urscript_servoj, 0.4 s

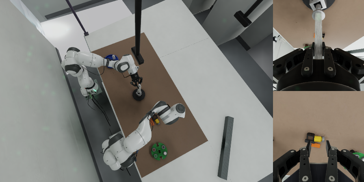R joints 2 9 6 -94 -1 105 1, 612 -322 253, 0 1 -100, 14 -99 -1, 40. L joints -10 -8 -19 -125 -56 129 -86, 480 49 244, 4 -71 -70, 100 7 -2, 21. Camera 273 -331 1453, 13 28 -95, 91 -42 0
servoj([0.0404, 0.1651, 0.0974, -1.6466, -0.0212, 1.8264, 0.0095]) # right
rq_move(138) # right
servoj([-0.1717, -0.1334, -0.3281, -2.1903, -0.9833, 2.2436, -1.5038]) # left
rq_move(193) # left

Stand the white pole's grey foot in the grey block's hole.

rq_move(140) # right
servoj([-0.1778, -0.1392, -0.3356, -2.2022, -0.9872, 2.2643, -1.5056]) # left
rq_move(255) # left
